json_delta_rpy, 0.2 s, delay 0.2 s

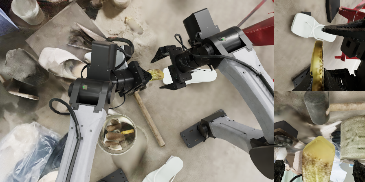R 251 -140 192, 20 64 -74, -98 19 -10, 86. L 256 -100 215, -11 -73 -67, -6 -67 74, 12. Camera 147 -1 782, 15 -9 -99, -49 -87 0

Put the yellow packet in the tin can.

{"right": {"position": {"x": -3.0, "y": -12.0, "z": 2.6}, "rotation": {"roll": -3.0, "pitch": -3.5, "yaw": 5.1}, "grip": 1.00}, "left": {"position": {"x": -3.6, "y": 22.5, "z": 14.4}, "rotation": {"roll": 1.7, "pitch": -1.6, "yaw": -1.6}, "grip": 0.00}}
